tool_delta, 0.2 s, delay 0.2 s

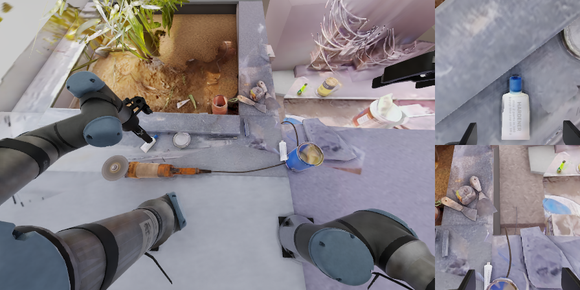R 384 241 239, 3 88 47, 100 -1 -5, 88. L -346 576 279, 0 100 0, 77 0 -64, 88. Camera 648, -2 93 37, 100 2 0

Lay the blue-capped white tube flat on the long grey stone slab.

L500500531500500500469
